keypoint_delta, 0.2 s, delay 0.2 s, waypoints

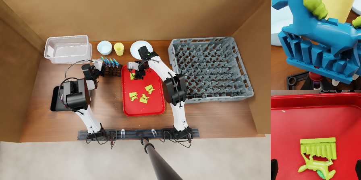R -1 836 399, -49 87 -3, -3 2 100, 87. L -235 843 476, 37 38 85, 91 2 -41, 10. Camera 895, 0 95 31, 100 0 0

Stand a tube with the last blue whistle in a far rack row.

R500500499500500498500499507 L500508501494498504505498499
